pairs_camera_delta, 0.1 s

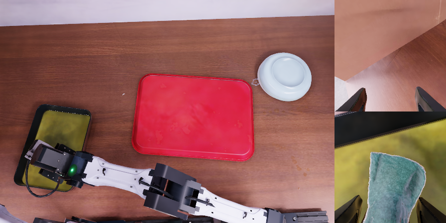R -367 158 886, -62 6 78, 40 -83 38, 51. L -581 199 686, -82 -2 57, 42 -69 58, 47. Camera 902, 0 -37 -93

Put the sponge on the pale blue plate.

R: position x=+8 y=-13 z=-40 rotation rx=+0.0 ry=+0.5 rz=-0.2 grip=-5 | L: position x=+0 y=+0 z=+0 grip=+1
